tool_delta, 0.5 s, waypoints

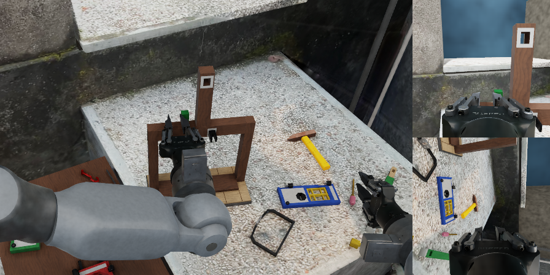R 372 684 603, -6 35 93, -2 -94 35, 25. L -25 633 716, -19 9 98, 98 1 19, 24. Camera 869, 5 69 72, 100 -7 0

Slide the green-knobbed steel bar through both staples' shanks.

R500500500500500500501 L500507500499499499499
